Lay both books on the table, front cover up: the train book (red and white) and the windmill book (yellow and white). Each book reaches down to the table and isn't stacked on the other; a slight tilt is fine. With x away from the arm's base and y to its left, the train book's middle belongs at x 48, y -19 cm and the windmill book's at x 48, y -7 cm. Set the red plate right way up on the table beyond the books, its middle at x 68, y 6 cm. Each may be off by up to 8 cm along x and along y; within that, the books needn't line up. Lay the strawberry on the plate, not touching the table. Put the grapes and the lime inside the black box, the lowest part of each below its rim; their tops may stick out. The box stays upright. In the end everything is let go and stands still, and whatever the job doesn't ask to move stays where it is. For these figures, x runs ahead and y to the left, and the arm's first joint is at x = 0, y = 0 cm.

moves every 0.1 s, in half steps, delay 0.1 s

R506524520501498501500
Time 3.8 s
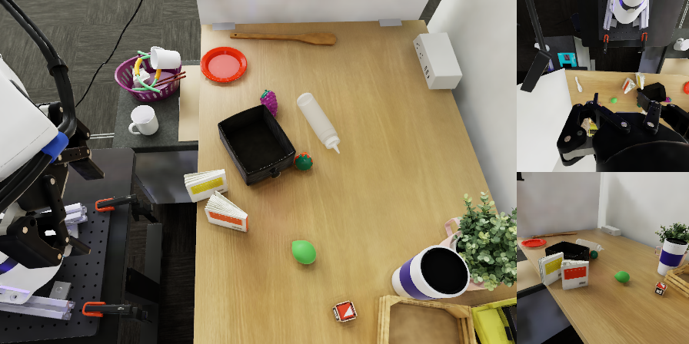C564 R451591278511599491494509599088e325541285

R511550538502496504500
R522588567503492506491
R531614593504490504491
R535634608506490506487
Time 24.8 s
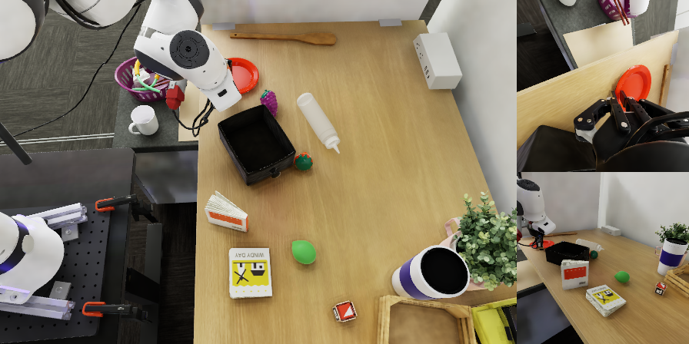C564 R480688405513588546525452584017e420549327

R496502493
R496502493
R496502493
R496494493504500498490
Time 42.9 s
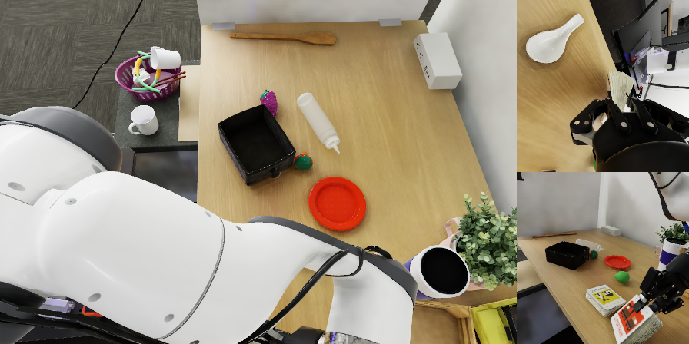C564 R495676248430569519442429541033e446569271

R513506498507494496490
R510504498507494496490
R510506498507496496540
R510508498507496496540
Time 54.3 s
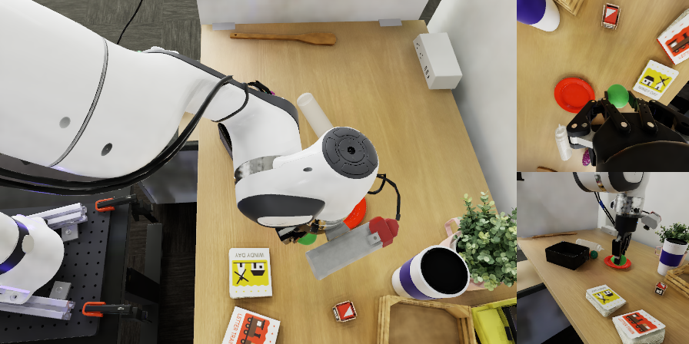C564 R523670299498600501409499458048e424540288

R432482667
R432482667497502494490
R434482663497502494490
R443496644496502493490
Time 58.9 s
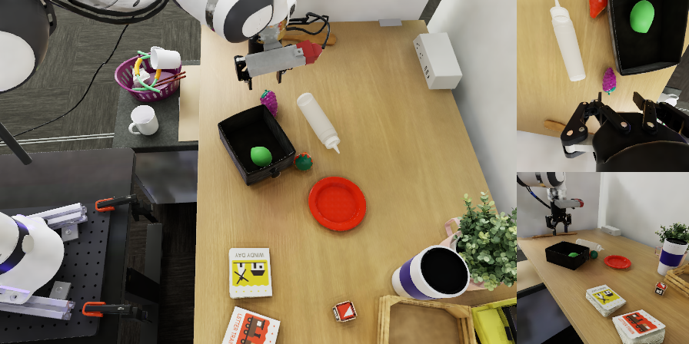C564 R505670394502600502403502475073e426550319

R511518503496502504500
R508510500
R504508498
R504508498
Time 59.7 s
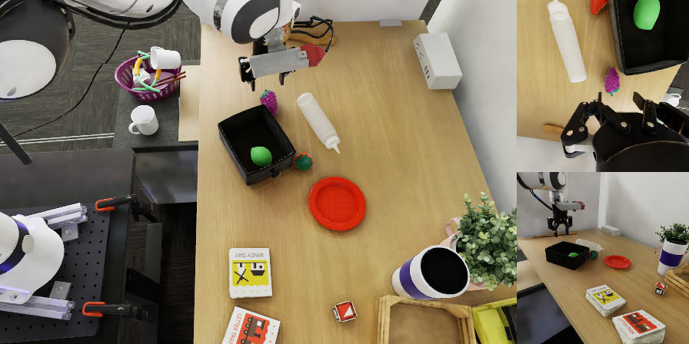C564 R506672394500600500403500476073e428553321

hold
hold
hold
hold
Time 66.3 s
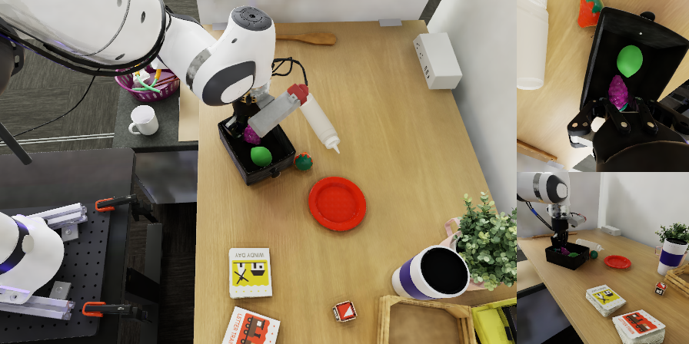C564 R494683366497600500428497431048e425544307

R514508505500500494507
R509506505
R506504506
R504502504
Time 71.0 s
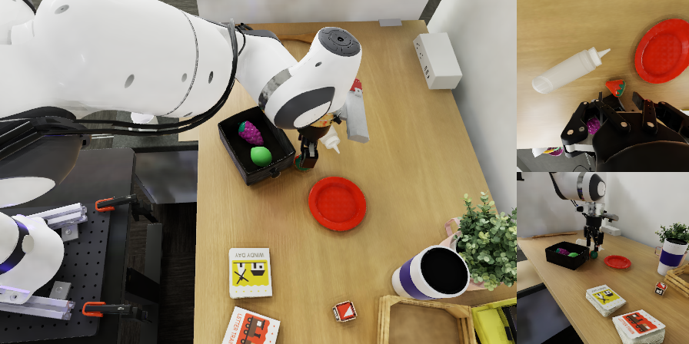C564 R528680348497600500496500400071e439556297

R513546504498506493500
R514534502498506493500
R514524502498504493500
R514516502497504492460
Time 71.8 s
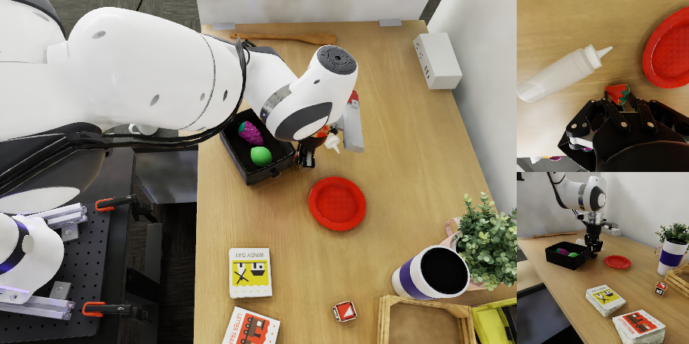C564 R528688349497600501495501400048e442560297

R510510498498504493460
R510482498498504493460
R510456498498504493460
R507426498497504494490
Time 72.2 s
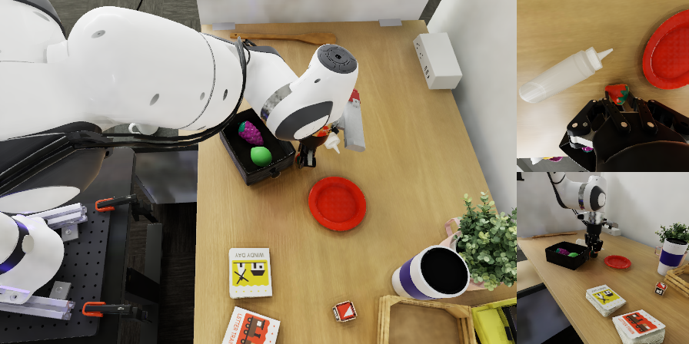C564 R529687349498600501495501400045e442560297

R503398497497504494490
R493402496
R484414496
R480444495e476468485
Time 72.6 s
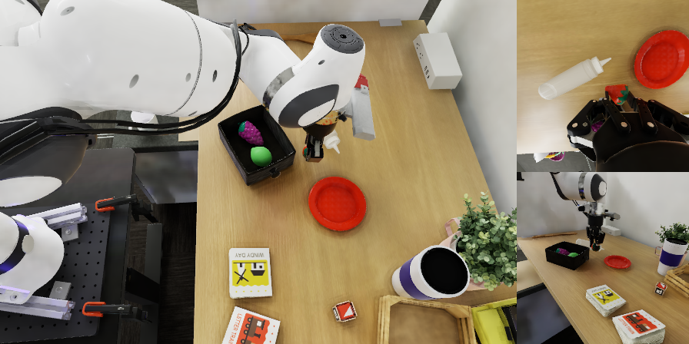C564 R532677350501600500495500400045e439556297

R477468495502504504490e484478485
R477484492502504504490
R480492489
R480492492
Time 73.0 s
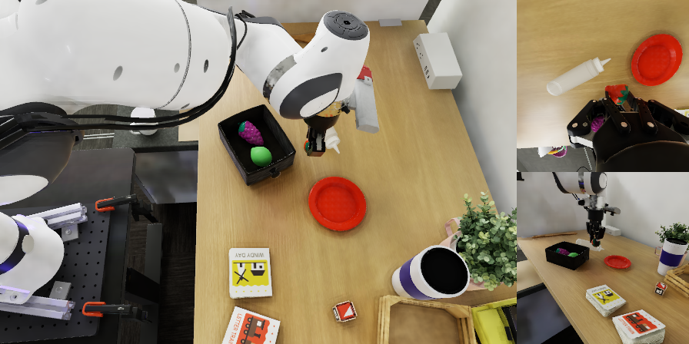C564 R532672350501600500494500400045e438554296

R480492495
R483490495
R486490495
R490490496
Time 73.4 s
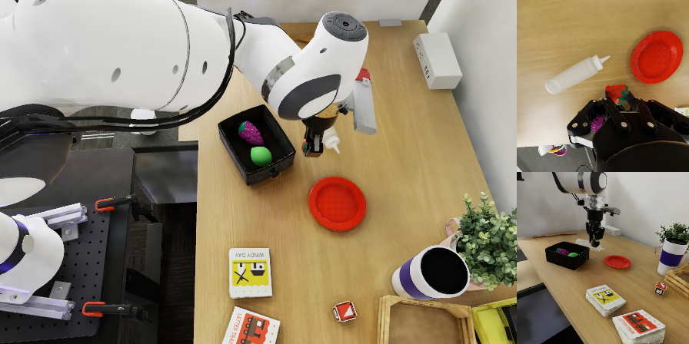C564 R531672349500600500494500400045e437553296

R494494497
hold
hold
hold
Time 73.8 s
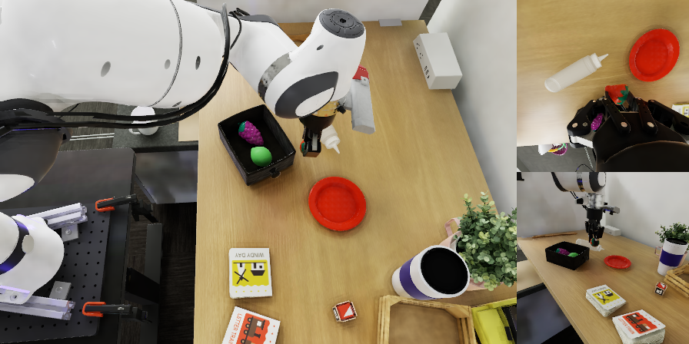C564 R529671349500600500493500400045e436552295

R503502503
R503502503
R503502503
R503502503
R504502501
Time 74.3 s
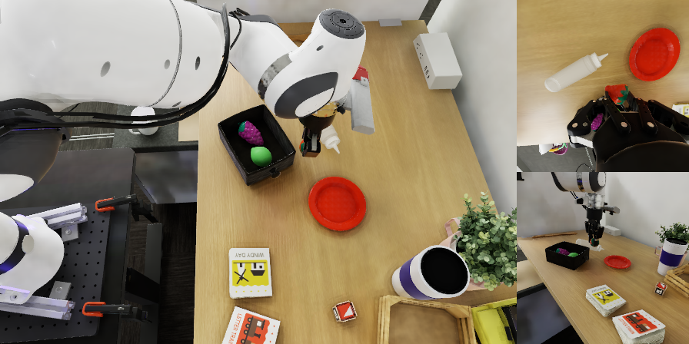C564 R529671349500600500493500400045e436552295

R504502501
R504502501
R522506474500508500490
R541512448500514500490
R568520408500524500490
R590528382500532500490
R596544379500534500490
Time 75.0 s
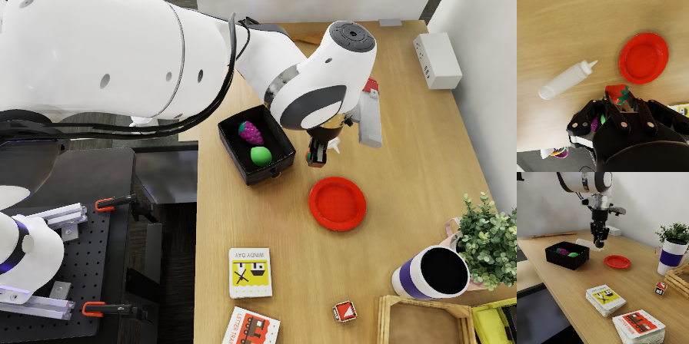C564 R534671340500600500486500401045e437553293

R592556389501534501490
R572570424501526501490
R554578455500518503490
R535570486500510503490
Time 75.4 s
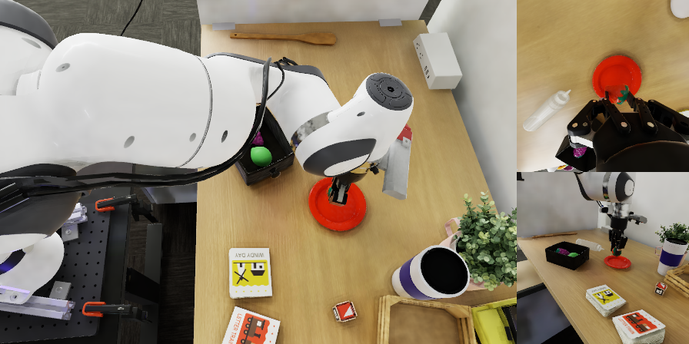C564 R545678321500600500471500404045e442560288

R526560502
R520542508
R519528507
R518516504
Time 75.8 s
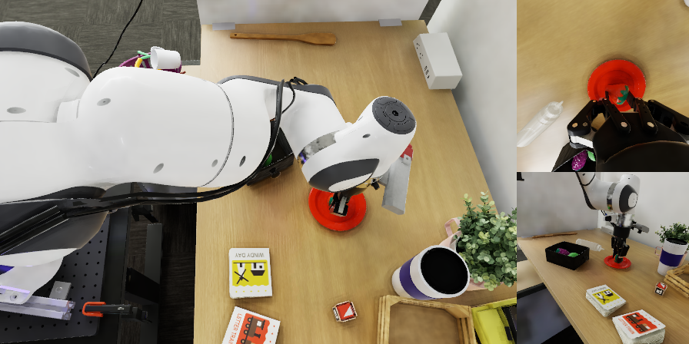C564 R546686320498600501468500405045e446565287

R518512504
R517510502497500494522
R516510501496500496522
R514510502496500496522
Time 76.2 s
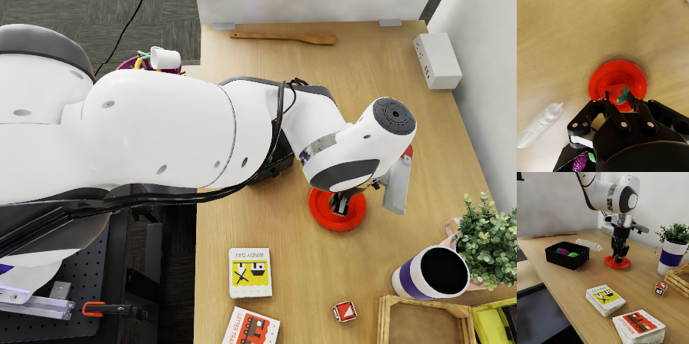C564 R547686321498600501468501405048e447566288

R516510501496500496515
R513510501497500497506
R511508500
R510506498
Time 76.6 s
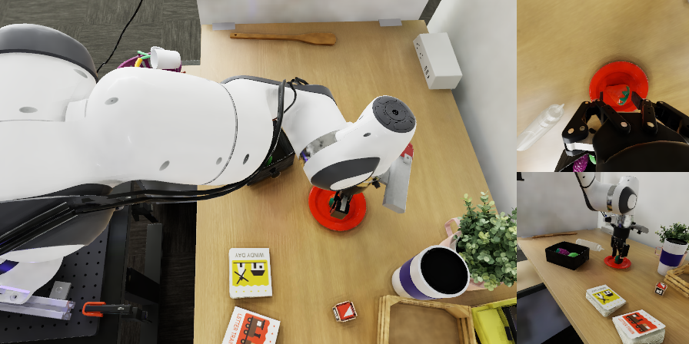C564 R548687321498600500468500405067e447567289

R507502496
R504500496
hold
hold
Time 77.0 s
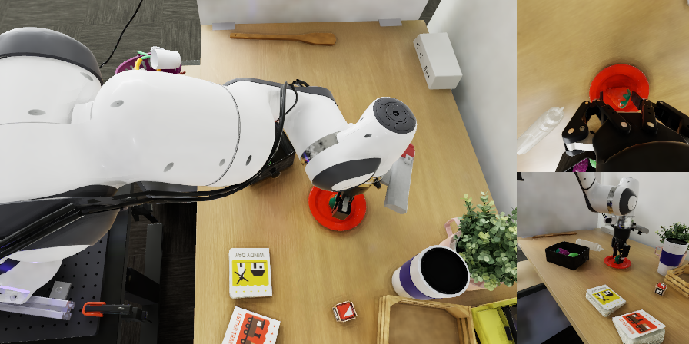C564 R549688321499600500468500405067e448568289

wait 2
R497470500
R497442500
R496392502500500500509
R489352500501500501509
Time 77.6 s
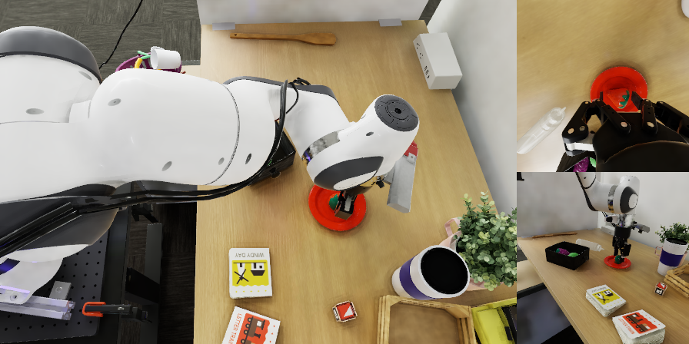C564 R551685321501600500468500405068e447567289

R480332501502500504516
R473330499502500507509
R469366501503500508511
R468404502506500508500
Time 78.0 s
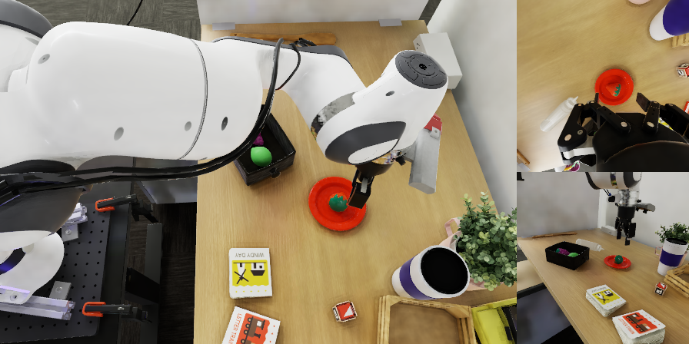C564 R553663320504600498467499406085e442559289

R469448504506500508500
R470478505506498508500
R470492505507498510500
R472494506507498510500
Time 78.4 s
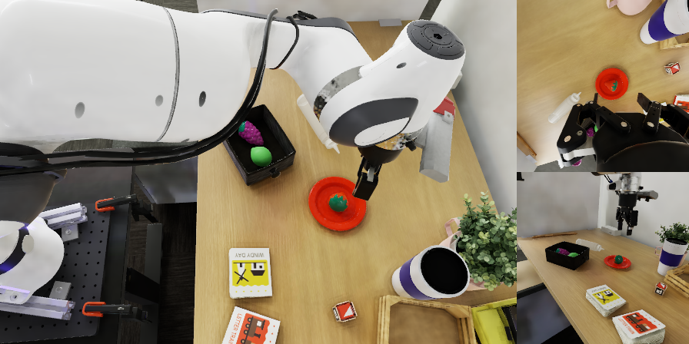C564 R552654320504600497466498406088e439555289

R472494506507498510500
R472494506506498508500
R477494503504496507500
R483494500504496504500
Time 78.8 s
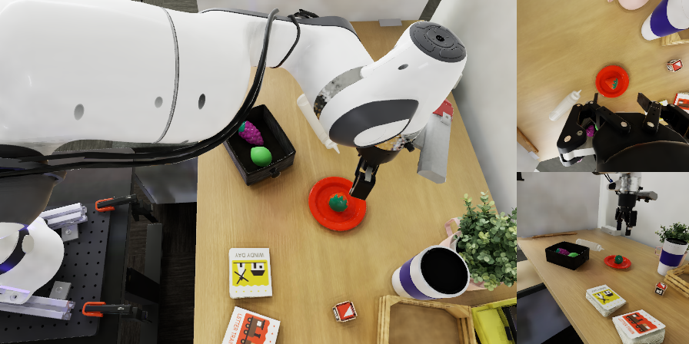C564 R551654321501600499466499406088e439554289

R487494499
R491494497
R496496499
R497498500
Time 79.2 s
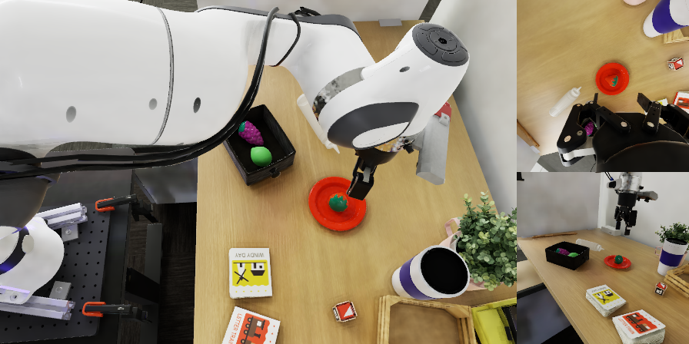C564 R549653321500600501468500405088e438554288

hold
hold
hold
hold
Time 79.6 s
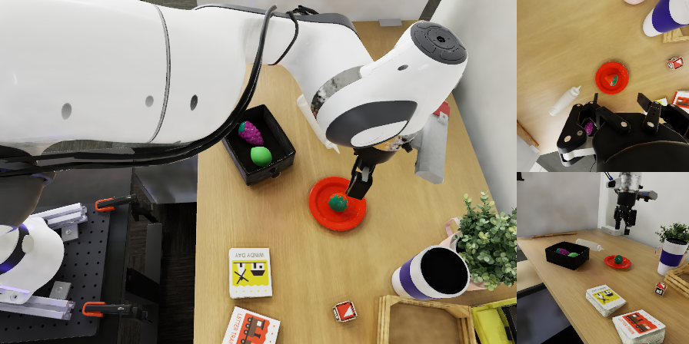C564 R548653321500600500468500405088e438553288

hold
hold
hold
hold
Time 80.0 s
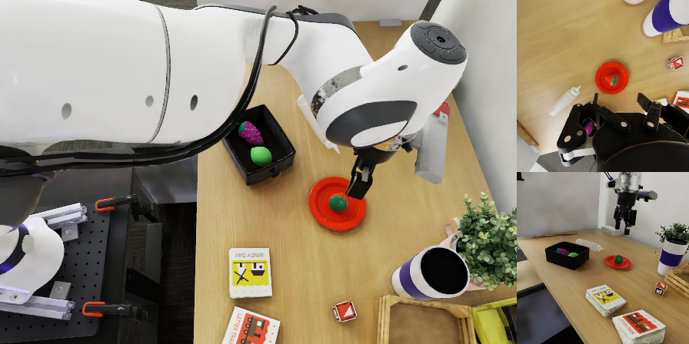C564 R548653321500600500468500405088e438553288

hold
hold
hold
hold
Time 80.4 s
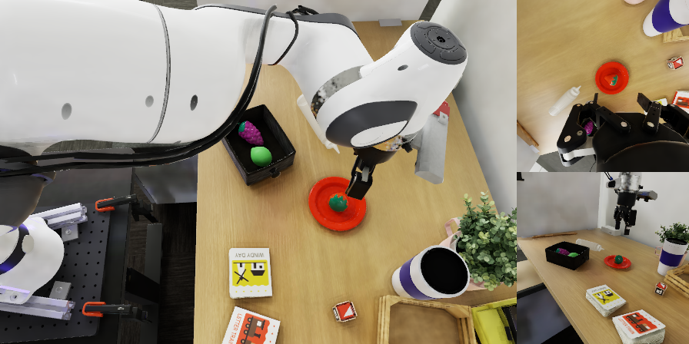C564 R548653321500600500468500405088e438553288

hold
hold
hold
hold
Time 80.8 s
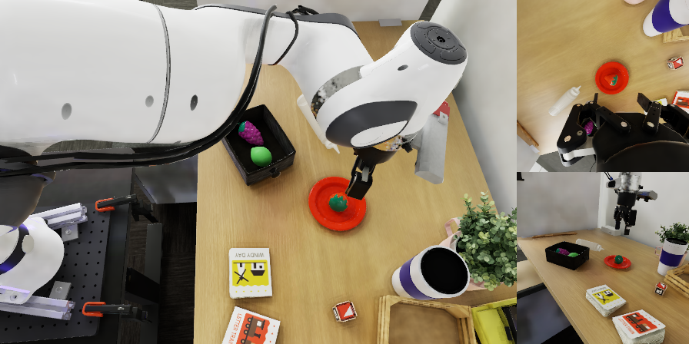C564 R548653321500600500468500405088e438553288

done
